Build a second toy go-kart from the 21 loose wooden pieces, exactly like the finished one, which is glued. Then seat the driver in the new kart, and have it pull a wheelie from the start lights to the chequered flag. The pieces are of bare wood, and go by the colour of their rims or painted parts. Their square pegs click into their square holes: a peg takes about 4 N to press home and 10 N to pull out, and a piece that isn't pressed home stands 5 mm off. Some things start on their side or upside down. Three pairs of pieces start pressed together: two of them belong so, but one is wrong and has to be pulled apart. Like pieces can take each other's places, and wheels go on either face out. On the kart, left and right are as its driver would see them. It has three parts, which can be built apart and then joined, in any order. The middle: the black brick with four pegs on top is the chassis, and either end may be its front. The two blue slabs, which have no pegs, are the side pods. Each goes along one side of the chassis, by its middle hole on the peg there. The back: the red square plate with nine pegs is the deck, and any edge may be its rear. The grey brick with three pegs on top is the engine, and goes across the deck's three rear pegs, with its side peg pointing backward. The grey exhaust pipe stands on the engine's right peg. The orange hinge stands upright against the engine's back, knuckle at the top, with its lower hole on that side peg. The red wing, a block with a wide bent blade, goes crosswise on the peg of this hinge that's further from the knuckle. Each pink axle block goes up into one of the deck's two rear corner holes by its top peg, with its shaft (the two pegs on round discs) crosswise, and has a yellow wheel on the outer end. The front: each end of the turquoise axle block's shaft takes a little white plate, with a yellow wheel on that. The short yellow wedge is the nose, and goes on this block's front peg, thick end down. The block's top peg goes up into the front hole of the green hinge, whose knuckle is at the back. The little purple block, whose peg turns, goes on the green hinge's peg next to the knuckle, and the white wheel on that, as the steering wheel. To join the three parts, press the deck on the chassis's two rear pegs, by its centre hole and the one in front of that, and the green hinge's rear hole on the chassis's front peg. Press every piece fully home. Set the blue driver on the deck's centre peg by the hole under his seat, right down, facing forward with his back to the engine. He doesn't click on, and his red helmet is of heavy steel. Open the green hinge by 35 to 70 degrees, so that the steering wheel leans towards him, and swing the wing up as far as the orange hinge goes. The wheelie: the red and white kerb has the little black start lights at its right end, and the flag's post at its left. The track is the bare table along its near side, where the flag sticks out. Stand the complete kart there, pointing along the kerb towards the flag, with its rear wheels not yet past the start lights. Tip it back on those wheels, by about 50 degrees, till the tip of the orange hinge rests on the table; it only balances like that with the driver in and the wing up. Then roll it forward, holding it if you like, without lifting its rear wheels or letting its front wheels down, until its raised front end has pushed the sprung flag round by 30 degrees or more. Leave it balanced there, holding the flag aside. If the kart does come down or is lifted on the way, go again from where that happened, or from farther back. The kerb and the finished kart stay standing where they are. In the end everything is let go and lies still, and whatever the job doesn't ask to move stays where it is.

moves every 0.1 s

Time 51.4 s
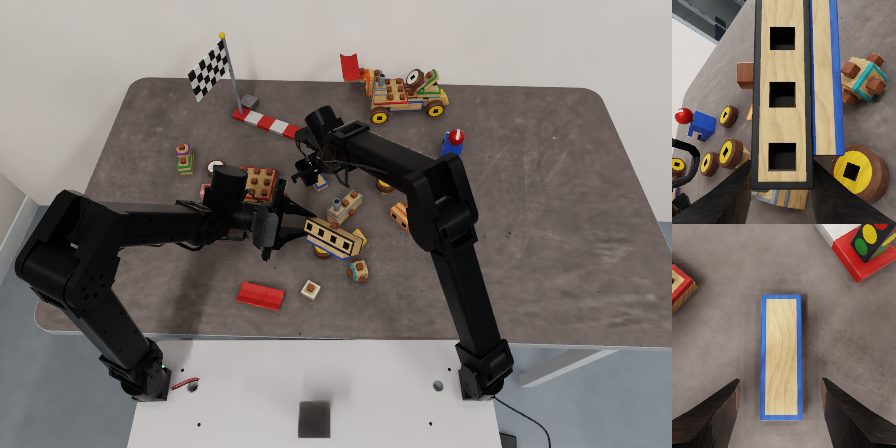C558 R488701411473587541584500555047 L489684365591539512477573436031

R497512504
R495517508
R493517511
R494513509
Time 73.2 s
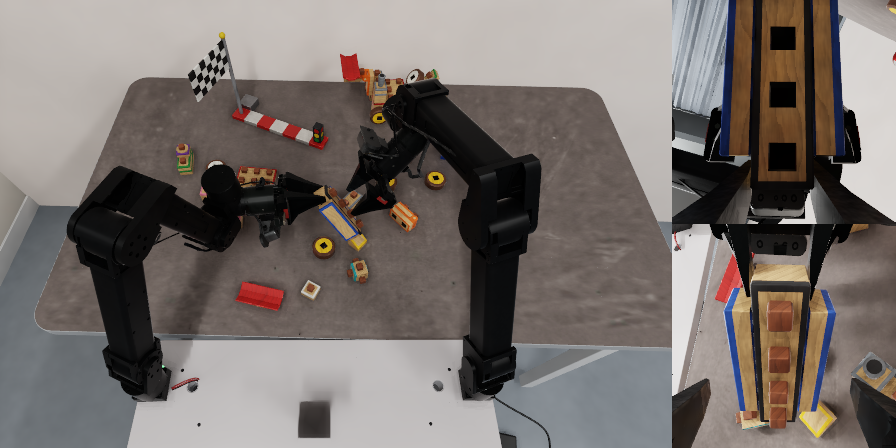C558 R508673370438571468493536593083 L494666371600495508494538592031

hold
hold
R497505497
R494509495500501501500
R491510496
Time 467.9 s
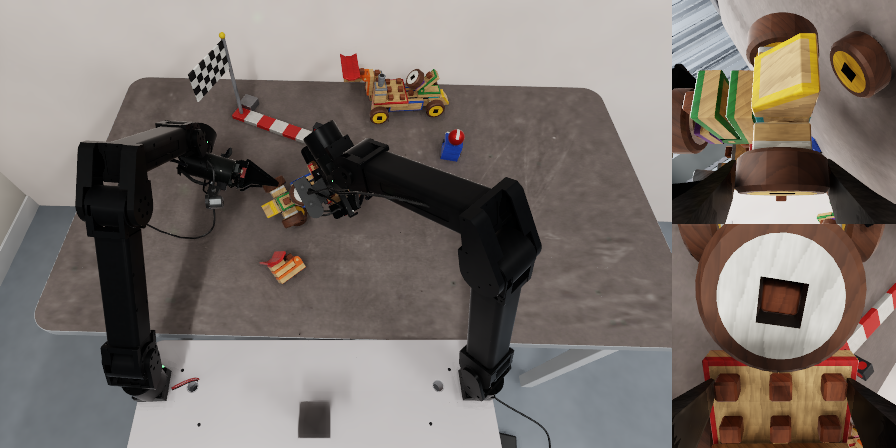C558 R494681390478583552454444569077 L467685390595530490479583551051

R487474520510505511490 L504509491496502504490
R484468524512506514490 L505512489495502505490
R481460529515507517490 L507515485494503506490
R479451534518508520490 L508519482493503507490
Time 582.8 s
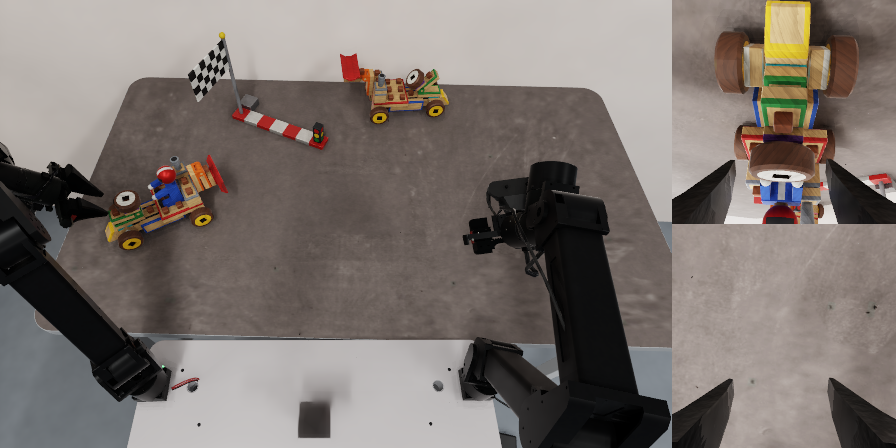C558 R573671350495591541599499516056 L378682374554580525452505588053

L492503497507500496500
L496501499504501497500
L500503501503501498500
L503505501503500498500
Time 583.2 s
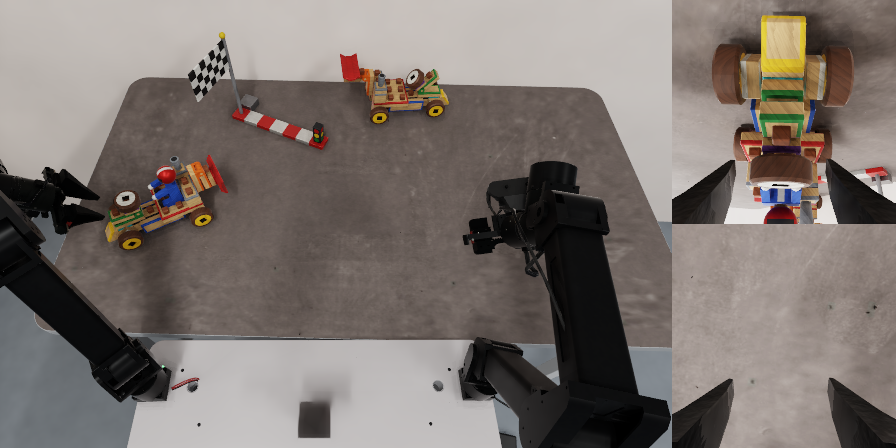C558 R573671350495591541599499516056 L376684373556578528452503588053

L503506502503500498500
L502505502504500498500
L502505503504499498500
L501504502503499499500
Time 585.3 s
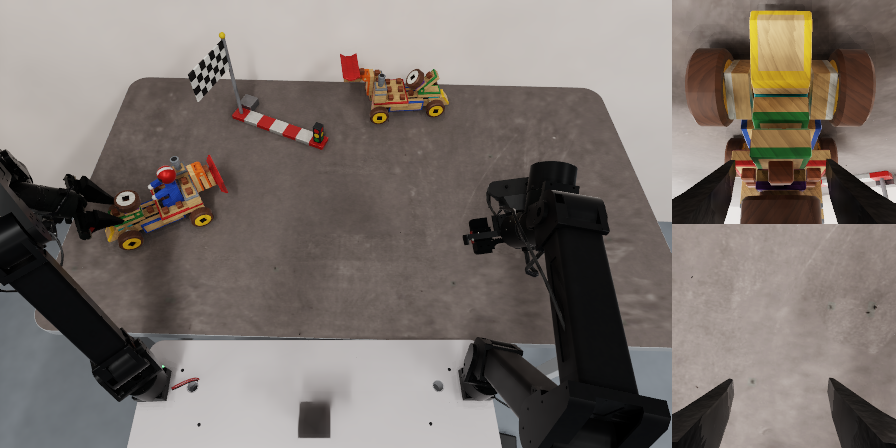C558 R573671350495591541599499516056 L382692376557576531452500588053

L503506502
L504506502
L503505502
L502504501
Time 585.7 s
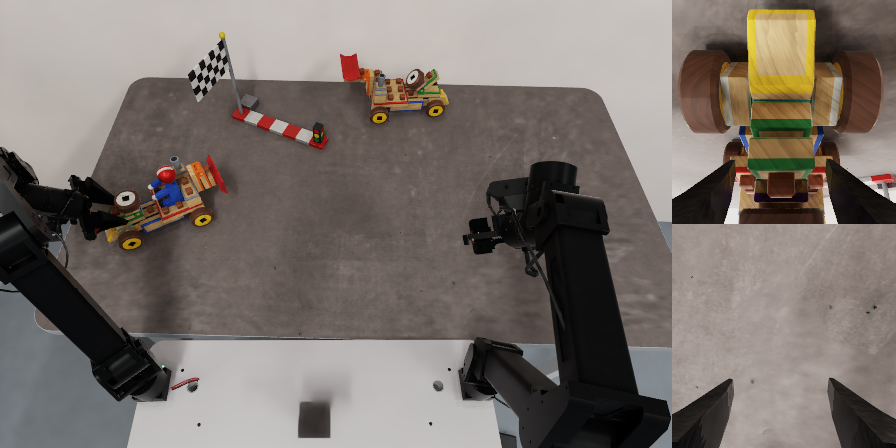C558 R573671350495591541599499516056 L383694376557576531452500588053

L501502501500500500460
L500501500500500500460
L500500500500500500463
L500500500500500500470
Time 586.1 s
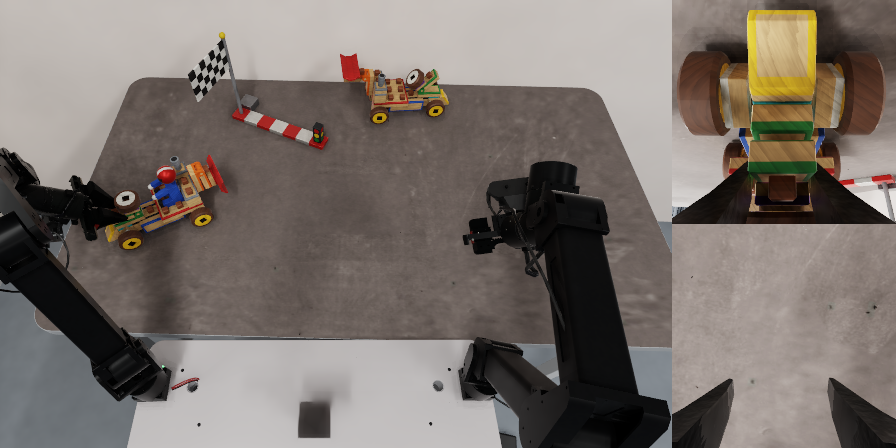C558 R573671350495591541599499516056 L383694377557576531452500588031

L500500500500500500470
L500501500500500500470
L500500500
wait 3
L500499500497500505490
L500497500495500510490
L500497500493499514490
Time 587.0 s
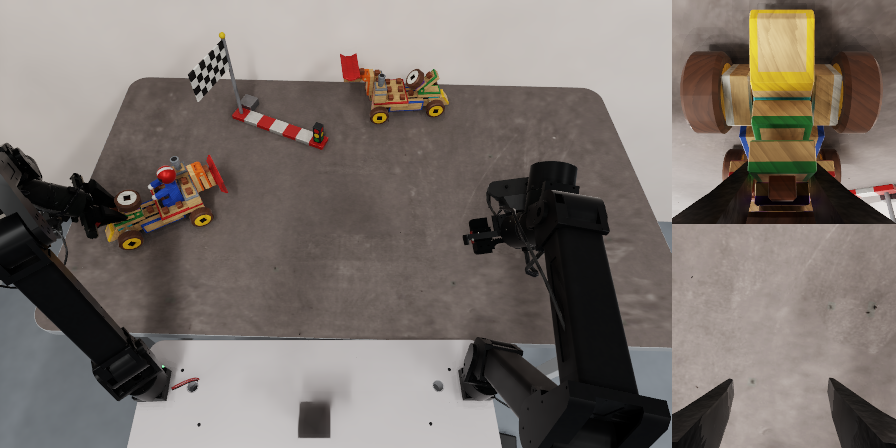C558 R573671350495591541599499516056 L383693377551582528452500588031

L500497500492499514490
L500497500492499513490
L500497500492500513490
L499497500492499514490
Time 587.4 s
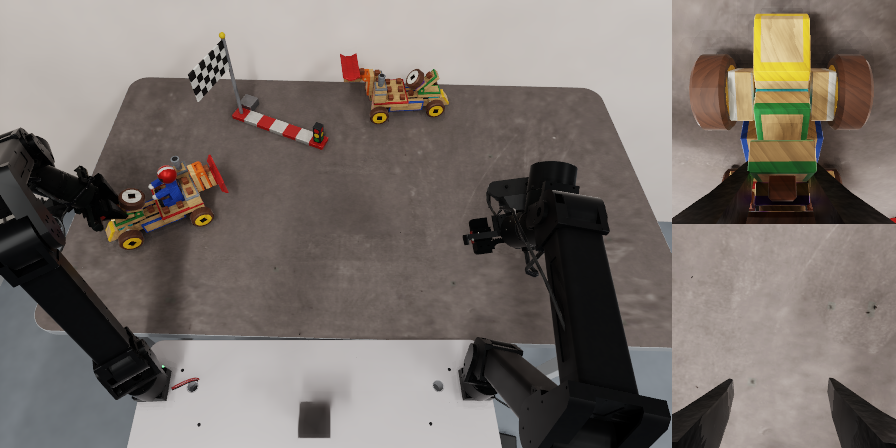C558 R573671350495591541599499516056 L384692377536591520452500588031

L499497499492499514490
L499497499492499514490
L499497499492499514490
L499497499492499515490
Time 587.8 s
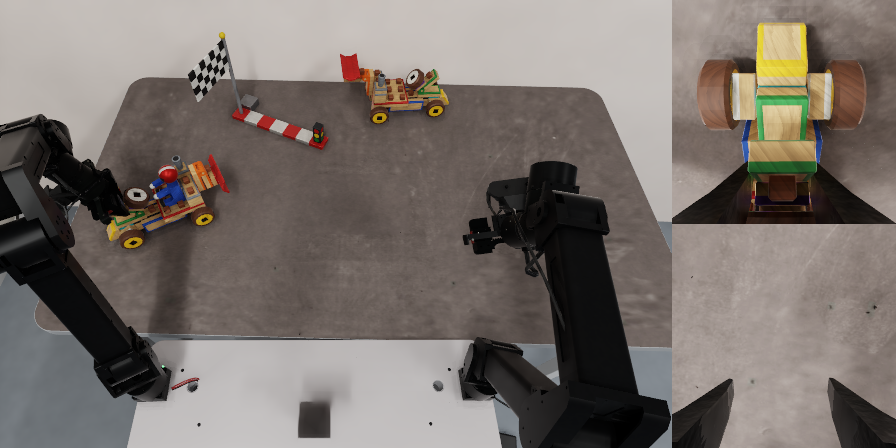C558 R573671350495591541599499516056 L385691378520597511453500588031

L499497499492499515490
L498497499492498515490
L498497499492498514490
L499497499492499514490
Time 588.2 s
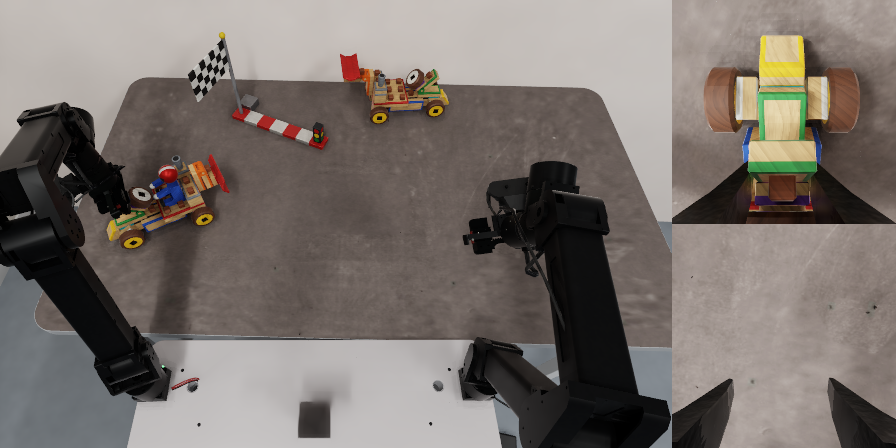C558 R573671350495591541599499516056 L386690378504600502452500588031

L499497499492499514490
L498498498495499510490
L497499498498499505490
L497499498
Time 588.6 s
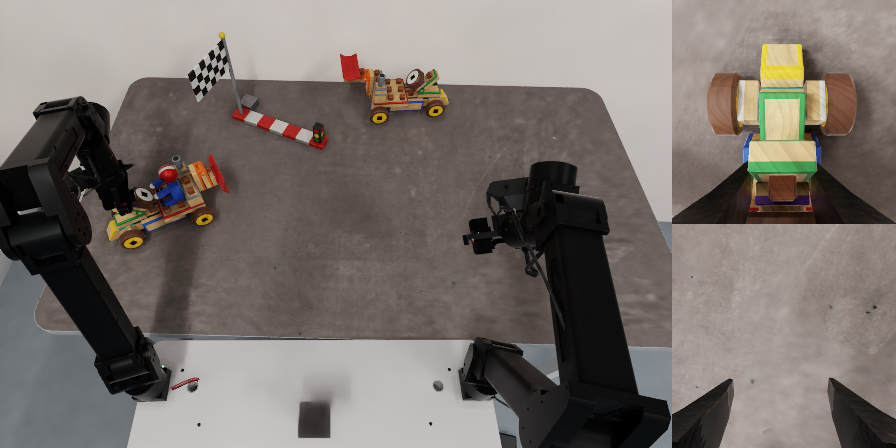C558 R573671350495591541599499516056 L386690378493600496452500588031

L497499498
L497499498
L497499498
L497499498
L497499498
L498499499
L498499499
L498499499
hold
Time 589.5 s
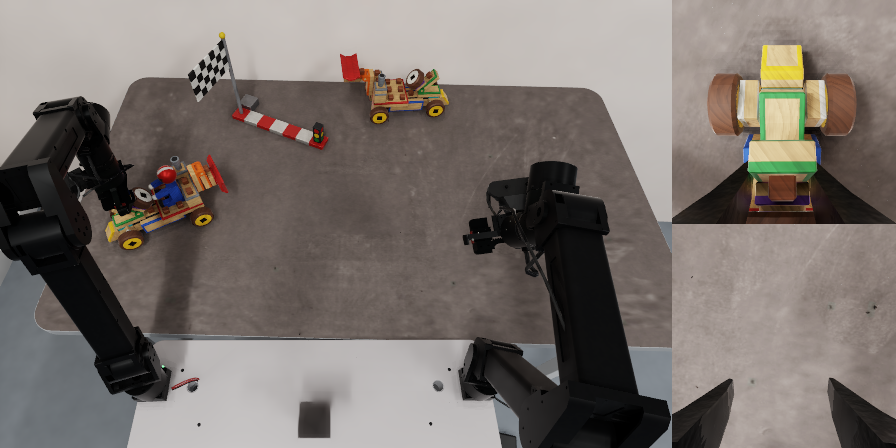C558 R573671350495591541599499516056 L385690378492600495452500588031

hold
hold
hold
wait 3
L501500501500500499514
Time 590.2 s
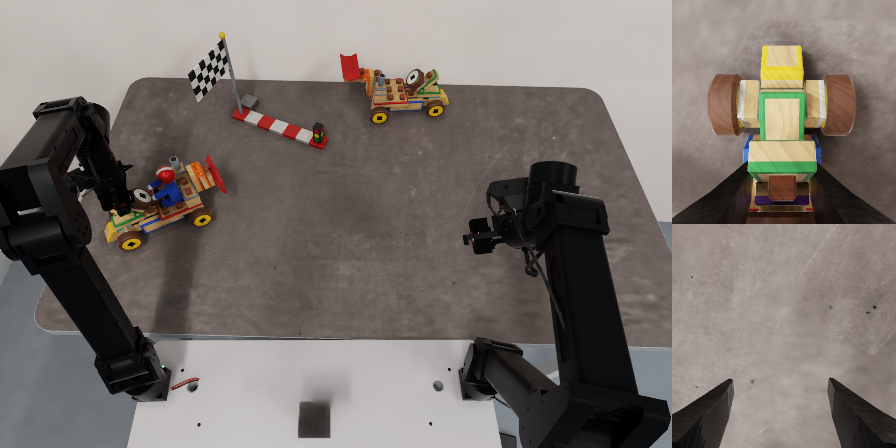C558 R573671350495591541599499516056 L385690377491600495452500587032

L501500501500500499514
L501500501500500499511
L502503499
L501503499
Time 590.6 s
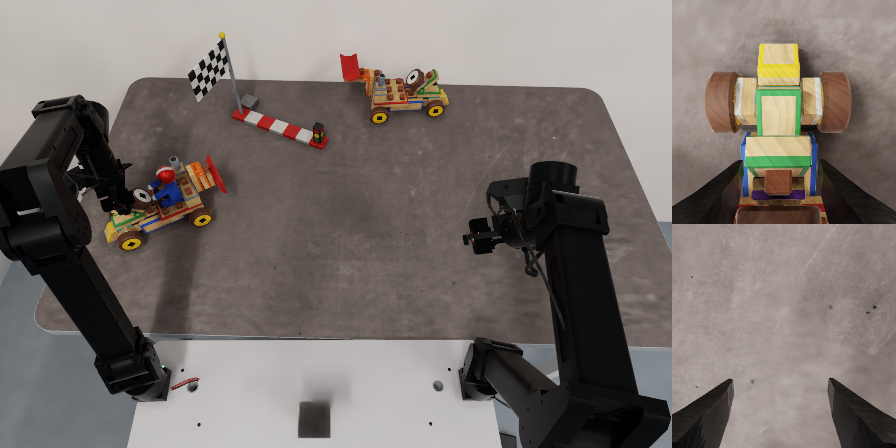C558 R573671350495591541599499516056 L385689378492600496452499587043

L501502499
L501502500
R499500509501499499500 L501491500
R497499519503498498500 L501480501
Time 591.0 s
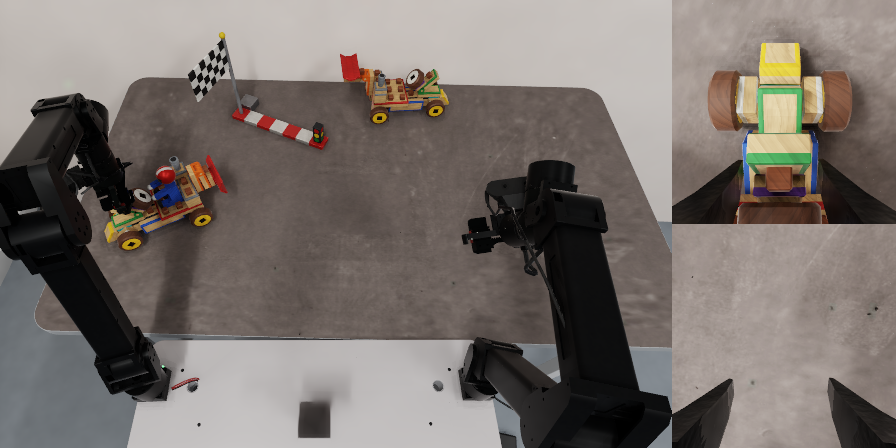C558 R572672351495591541599498517056 L385687378492600496452500587043

R495497531505497496500 L504477498501506500500
R493495538507497495500 L507480494501511500500
R494495531506498496500 L506485495501511499500
R492495530506498497486 L506489495501513499500
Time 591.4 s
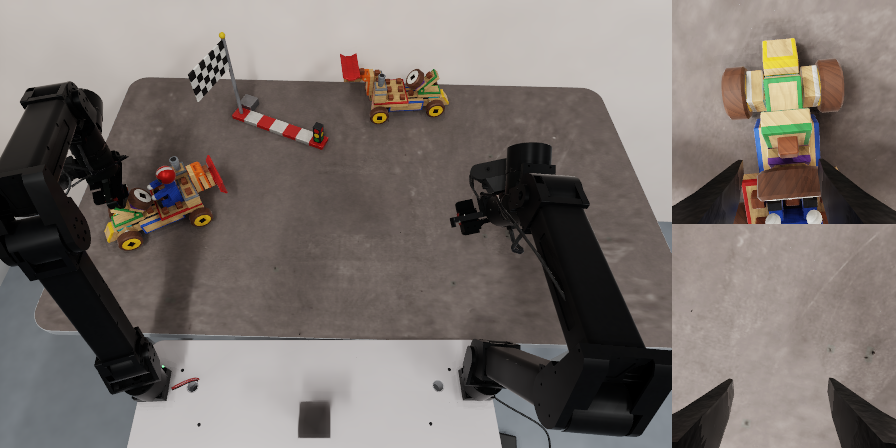C558 R569671363497589546597493522052 L387681377492600498461499592043

R488496533507498497486 L506491494502515499500
R487496534507498497492 L506490494502515500500
R485496534508498497487 L506491496503515500500
R483496535508498497488 L506492496503516500500
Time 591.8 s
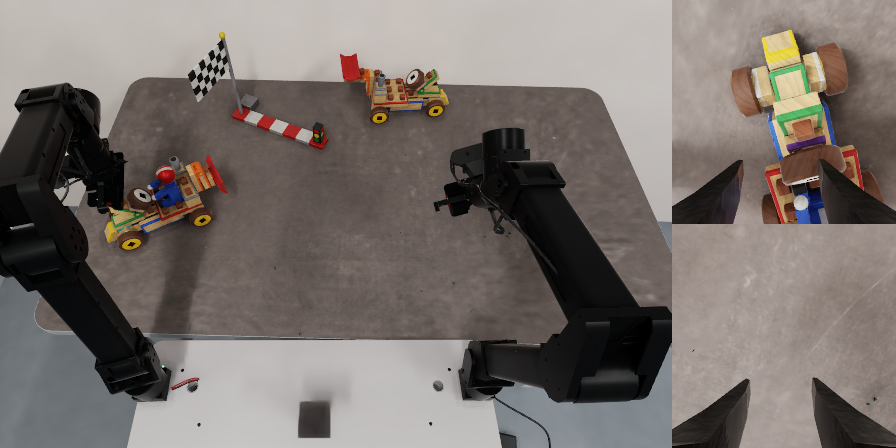C558 R562671374497586552596487526034 L389677374493600501478498598043

R483496533508498498494 L505492496503515500500
R481496532508498499500 L505492496503516500500
R477497531508498499500 L506493496503517500500
R477497529508498499500 L506493497504516500500
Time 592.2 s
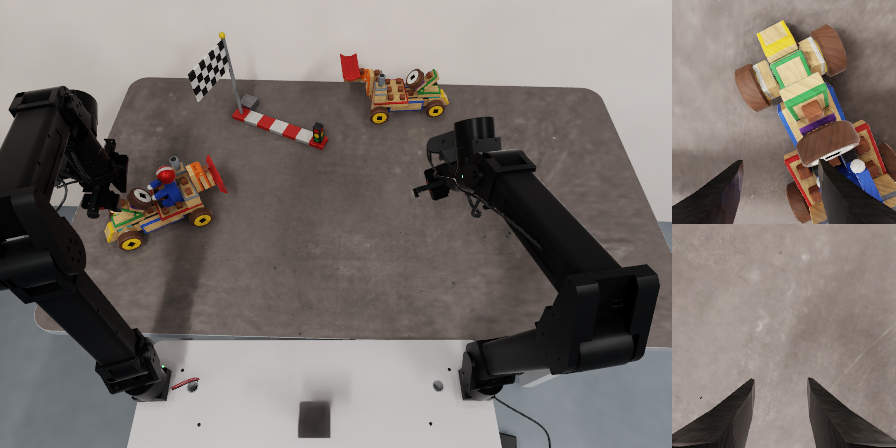C558 R555672384496582558594484529030 L391675371494600504495496600043

R476497528508498499500 L506493497504515500500
R474497528508499500500 L506493497504516501500
R474498526507499500500 L506494497504515501500
R473498524507499500500 L506494497504516501500
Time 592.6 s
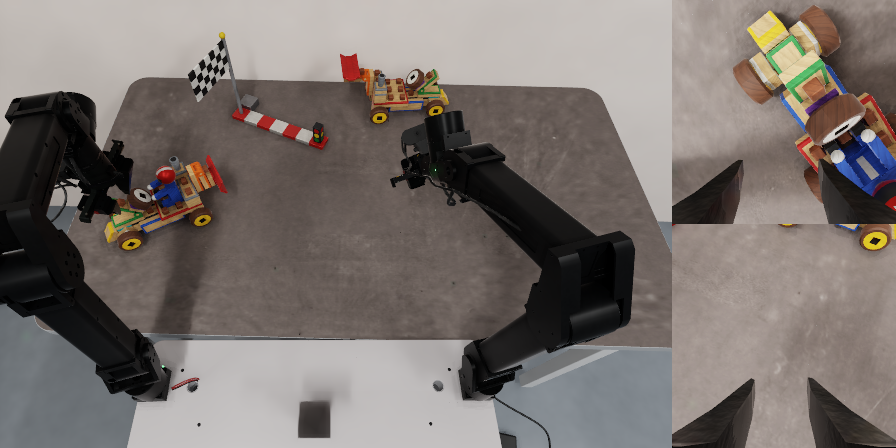C558 R543672394494576564593481532030 L393673369496600508515492599043

R471498523508499501500 L505494497504516501500
R471499521508498501500 L505494497504515501500
R470499520508499501500 L505495497504516501500
R468499520508499502500 L506495496505517501500
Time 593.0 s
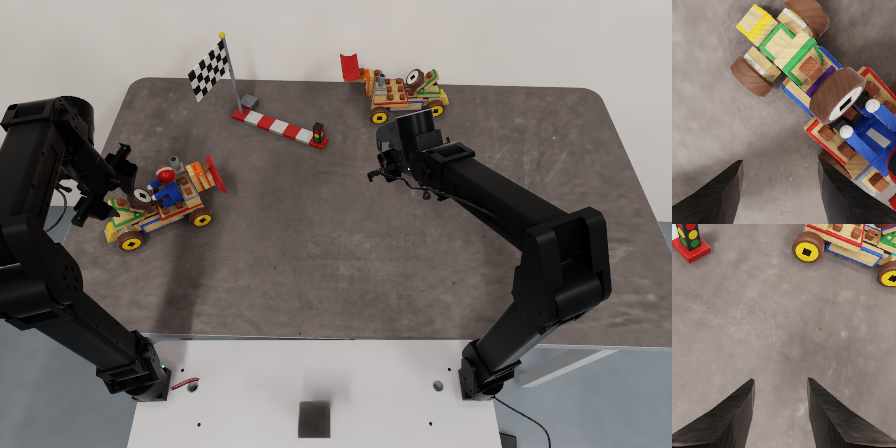C558 R531673400491571570592479533030 L395672366497599512534490594043

R469499518507499502500 L506495497505515501500
R468499516507499502500 L505495498505515502500
R467500515507499503500 L505495498505516502500
R468501513507499503500 L505495498505516502500
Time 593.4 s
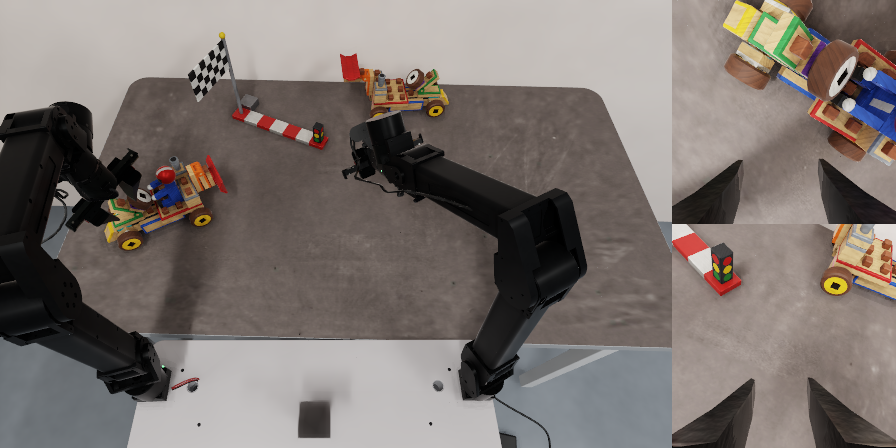C558 R518675405487566574591479535030 L397671363499599516550487585043

R467501511507499503500 L506495497505516502500
R465501510507499503500 L506496497505516502500
R466501509507499503500 L506496498505515502500
R466502507506499504500 L505496498506515503500
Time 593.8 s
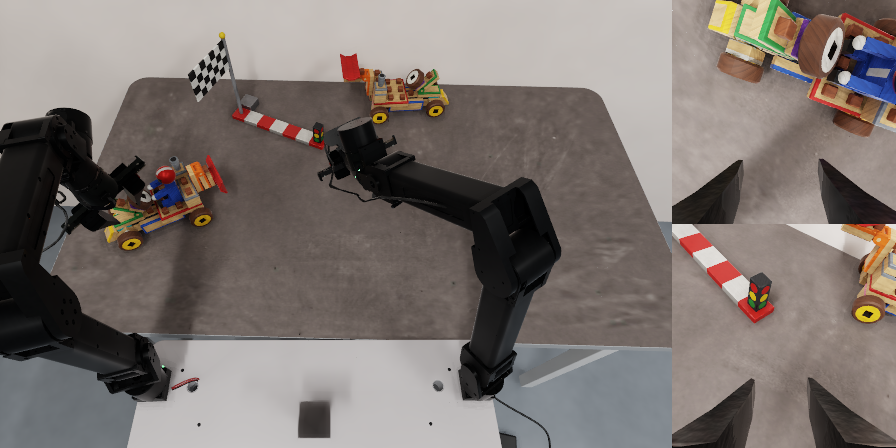C558 R505676407482560578590479537030 L399670361500598520565485574043

R465502506506499504500 L505496498506516503500
R467502505506499504500 L505496498505515503500
R466503502506499505500 L506497499505516503500
R465503501506499505500 L506497498506516503500
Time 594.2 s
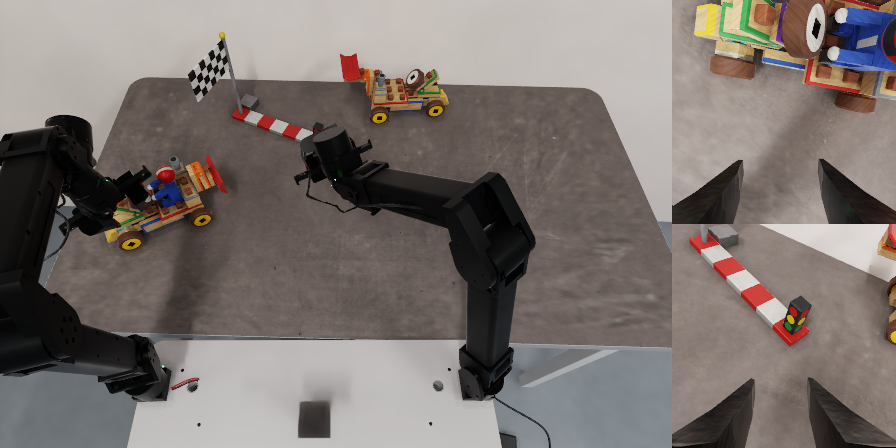C558 R493678407477555580590481539030 L401670359501597523577485562043

R466503500506499505500 L505496498506515502500
R466504498506499505500 L505496499506515503500
R465504497506500505500 L505497498506516503500
R468504497505500505500 L505497499506515503500
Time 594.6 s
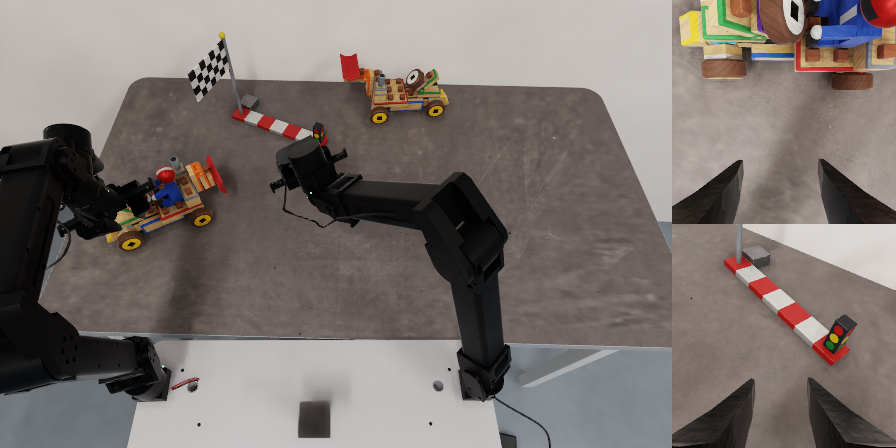C558 R477681405471548583590483541030 L403670356502596527588486545043

R467505494505499506500 L506497499507516503500
R467506493505499506500 L506497499507516503500
R469506492504499506500 L506497499507515503500
R469506490504499506500 L505498499507515504500
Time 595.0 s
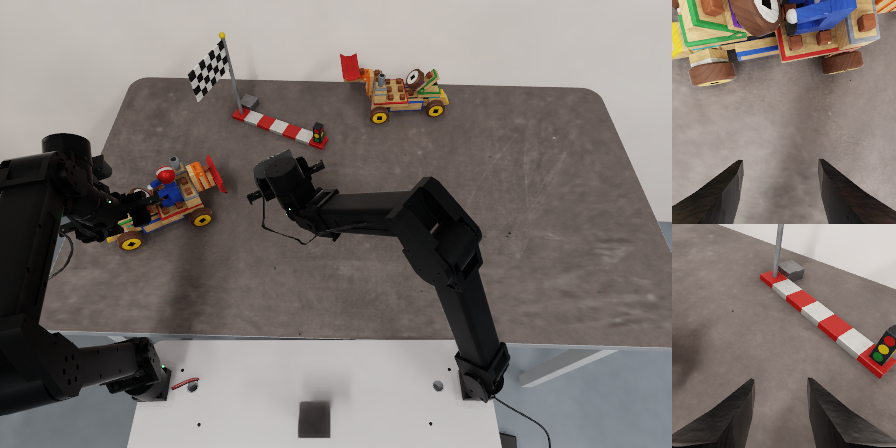C558 R465683401465542584589487543030 L404670353504595531595487528043

R468506488504499506500 L506498499507516504500
R470507489504499506500 L506497500506515504500
R470507487504499506500 L506497500507515504500
R470508485504499507500 L506498499507516504500
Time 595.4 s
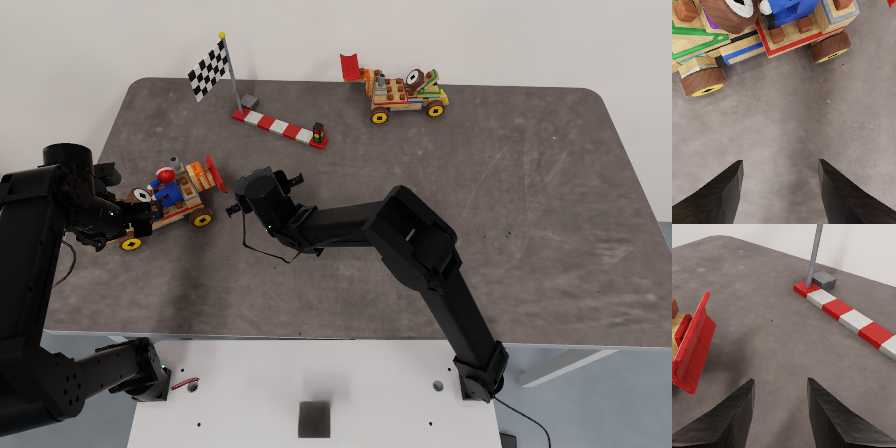C558 R453686395460536584588491546030 L406670351505594534599492510043

R473508485503500506500 L506498499507515503500
R475508486502499506500 L505498501506514503500
R480507489502500505500 L504497502506512503500
R485506491502500505500 L504497502506510502500
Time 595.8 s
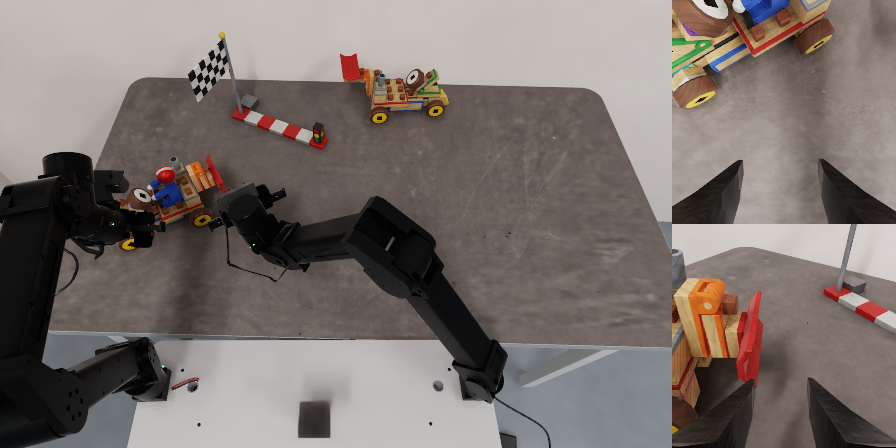C558 R443689389455531584588495548030 L408671349506593537600495494043

R488505493502500504500 L504497502506508502500
R490504494501500503500 L504497503505506501500
R493504496 L503496504504505501500
R494504500 L503496504504505501500
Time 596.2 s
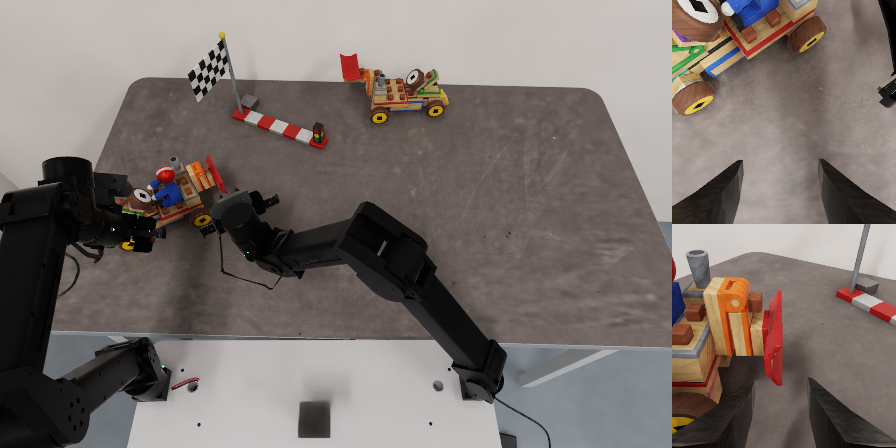C558 R439689386453529584587498549030 L408671348507592538599498488043

R494506503501501502500 L503497503504505501500
R495507503 L503497503505505501500
R494507502 L503497504505505500500
R493505503 L503496504505505500500
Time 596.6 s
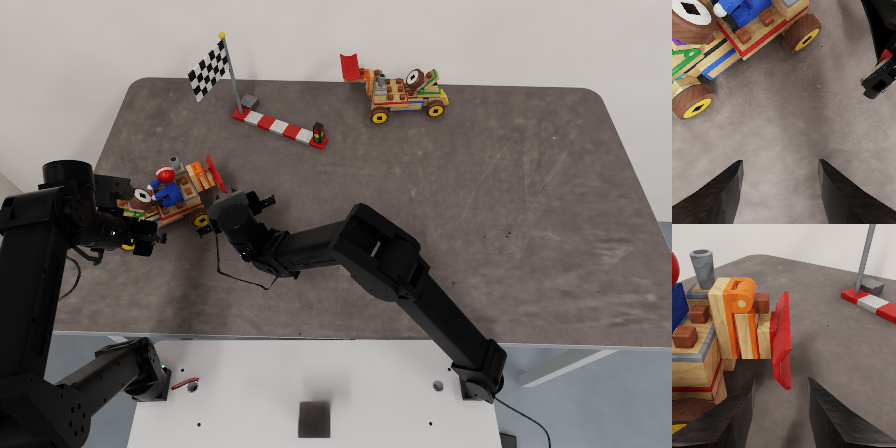C558 R437690387453527584587499549030 L409671348507592539599499483043

R495505502 L503496504504504500500
R499506501 L502496505504503500500
R501506500 L502496505503502500500
R501505501 L502496505503501500500
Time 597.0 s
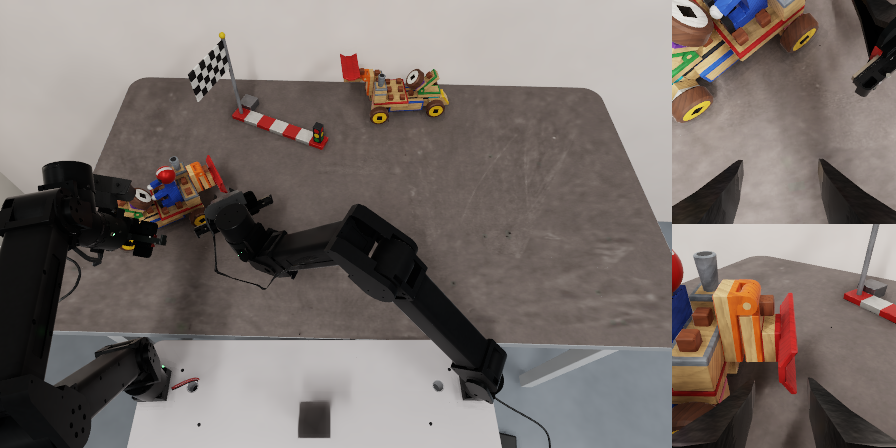C558 R436691388453527584587499549030 L409671348508591540598500481043

R501505501 L502496505503501500500
R500503500 L501497504
L501498502
hold
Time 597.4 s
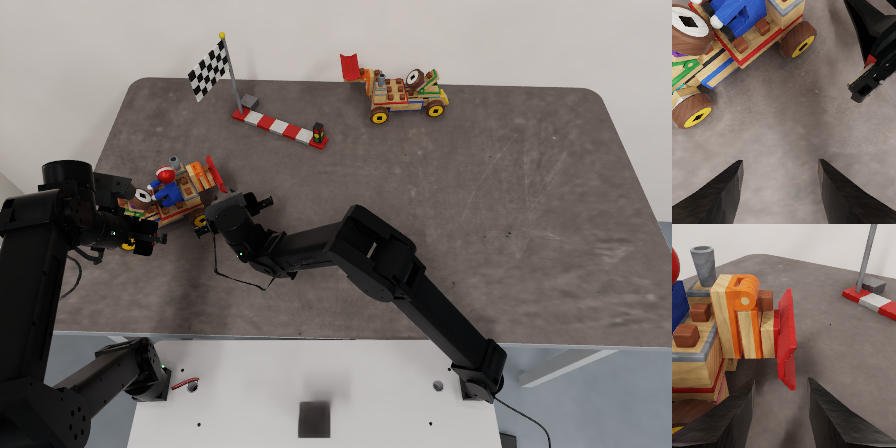C558 R436692388454527584587499548030 L409670349508591542598501481043

hold
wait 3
R498502506501500499500
R496503511502500498500
R495504513501500497500
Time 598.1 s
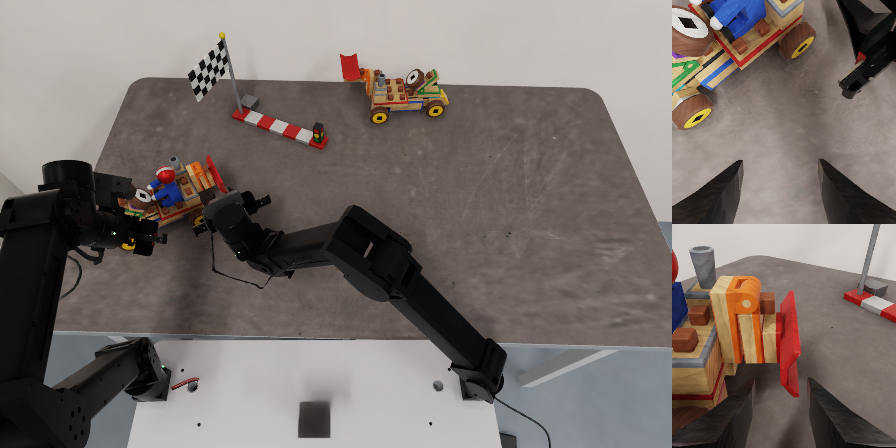C558 R435692390454526585588497548030 L409670349508590542598501480043

R496504513
R496504511
R496505508500499498500
R497504505
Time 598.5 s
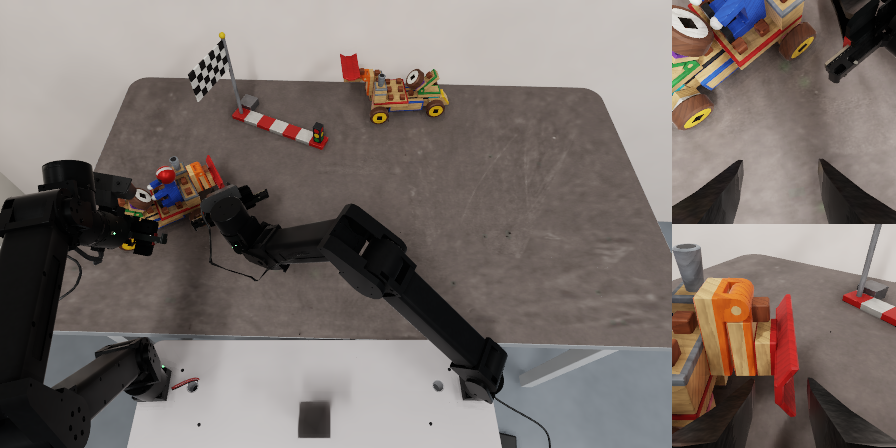C558 R433693394455527585588496547030 L409670349508590542598501480043

R497503505
R496502506
R497503507
R498503505
